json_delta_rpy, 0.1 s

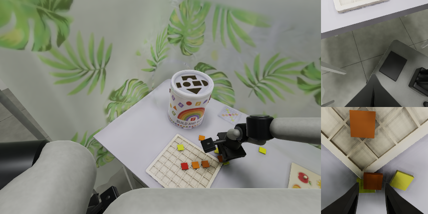R 364 -193 29, -6 4 -100, 99 13 -6, 34. L 185 189 26, 38 -60 -71, -84 -54 0, 0. Base. Camera 66 58 619, 69 0 -72, 0 -100 0

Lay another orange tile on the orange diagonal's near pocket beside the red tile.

{"right": {"position": {"x": -0.7, "y": 0.2, "z": -2.3}, "rotation": {"roll": 0.1, "pitch": 0.1, "yaw": 0.0}, "grip": 0.39}}
